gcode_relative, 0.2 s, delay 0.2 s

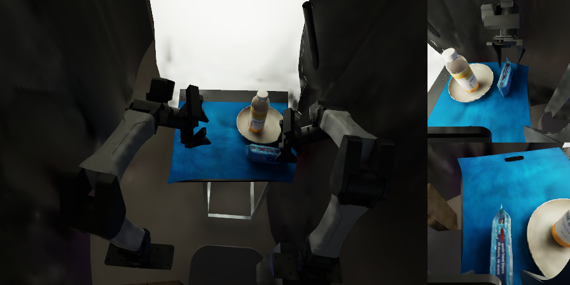R 359 -178 74, 6 74 -67, 100 -9 -2, 65. L 338 76 203, 22 -85 -48, -97 -17 -15, 74. Camera -123 27 852, 55 3 -84, 7 -100 1

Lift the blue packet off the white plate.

T1 G91 G1 X0.6 Y2.3 Z-4.1 A-0.1 B0.1 C-0.1 S60.1
